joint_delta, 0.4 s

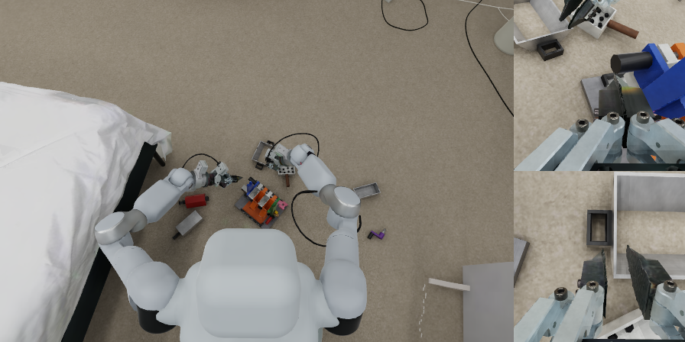R joints -7 76 -51 30 29 -10 -39, 604 -58 54, 20 48 -86, 92 -39 0, 20. L joints 18 -51 45 -63 -55 5 39, 496 65 145, 23 -81 -55, -82 -46 34, 0. Camera 43 -14 1495, 34 0 -94, 1 -100 0

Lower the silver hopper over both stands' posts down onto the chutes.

R502560493386494544479499
